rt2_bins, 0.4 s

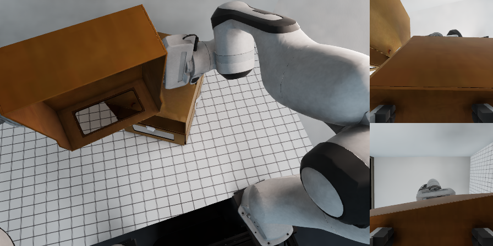R 446 -57 456, 3 100 9, 3 9 -100, 78. L 427 241 457, -37 -92 -15, -16 -10 98, 78. Camera 73 -4 998, 33 -14 -93, -38 -93 0

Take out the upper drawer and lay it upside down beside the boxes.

0 135 98 133 127 97 148 0 132 98 132 137 100 112 0
